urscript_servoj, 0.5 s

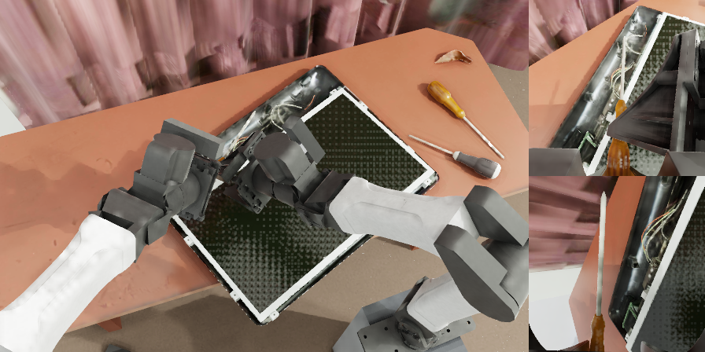R joints 31 84 42 6 3 84, 338 -64 115, 73 38 -58, -44 -38 -81, 56. L joints -46 101 79 -24 0 0, 319 -21 129, 48 -49 -72, -72 -70 0, 20. Camera -71 4 973, 41 -15 -90, -35 -94 0
servoj([0.5389, 1.4652, 0.7410, 0.1124, 0.0510, 1.4654]) # right
rq_move(64) # right
servoj([-0.8007, 1.7639, 1.3729, -0.4208, -0.0046, 0.0028]) # left
rq_move(186) # left

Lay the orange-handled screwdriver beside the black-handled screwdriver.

servoj([0.5277, 1.4737, 0.7644, 0.1195, 0.0454, 1.4824]) # right
rq_move(42) # right
rq_move(255) # left
